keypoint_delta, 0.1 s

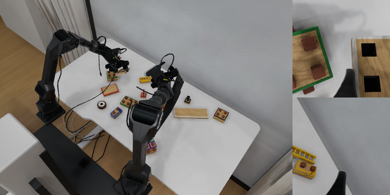R 90 888 845, 7 37 93, 80 -58 18, 75. L -144 1093 1055, 35 91 24, 94 -33 -10, 63. Camera 1182, 0 79 61, 100 0 0

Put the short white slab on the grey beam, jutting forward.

R482541489423495465416499518 L499481456475512459555490428
